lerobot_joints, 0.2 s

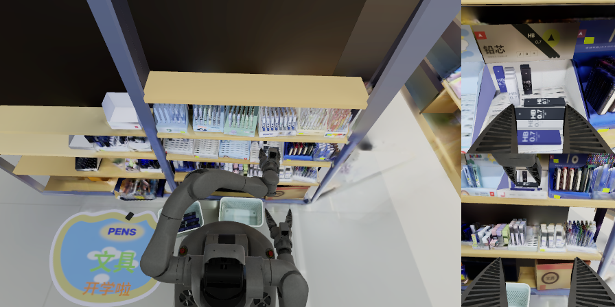R joints -128 3 9 -164 4 -17 5, 338 -270 539, 93 -2 -37, -1 -100 4, 116. L joints -69 -16 123 -88 -159 -22 59, 635 -226 659, 85 -12 -51, -15 -99 -1, 83. Camera -109 -12 1783, 54 0 -84, 2 -100 1
{"right_j1.pos": -128.2, "right_j2.pos": 3.2, "right_j3.pos": 8.9, "right_j4.pos": -163.7, "right_j5.pos": 4.0, "right_j6.pos": -16.7, "right_j7.pos": 5.2, "right_grip.pos": 97, "left_j1.pos": -69.1, "left_j2.pos": -16.3, "left_j3.pos": 123.4, "left_j4.pos": -87.7, "left_j5.pos": -158.9, "left_j6.pos": -21.8, "left_j7.pos": 59.3, "left_grip.pos": 69}

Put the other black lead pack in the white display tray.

{"right_j1.pos": -128.2, "right_j2.pos": 3.2, "right_j3.pos": 8.9, "right_j4.pos": -163.7, "right_j5.pos": 4.0, "right_j6.pos": -16.7, "right_j7.pos": 5.2, "right_grip.pos": 97, "left_j1.pos": -69.0, "left_j2.pos": -16.4, "left_j3.pos": 123.1, "left_j4.pos": -87.2, "left_j5.pos": -159.1, "left_j6.pos": -21.8, "left_j7.pos": 59.5, "left_grip.pos": 82}
